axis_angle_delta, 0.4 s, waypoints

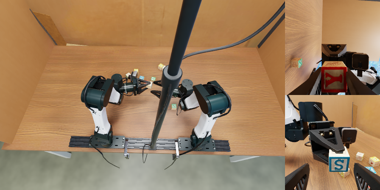R 287 -10 158, 24 97 -2, 97 -24 -5, 62. L 303 26 156, 19 -98 -2, 6 -1 100, 29. Camera -196 30 930, 49 3 -87, 3 -100 -1

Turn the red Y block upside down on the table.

right position: 1.3 1.4 0.1; rotation: 0.25 -0.52 -0.82 1.2; gripper: 6.0
left gripper: 0.0
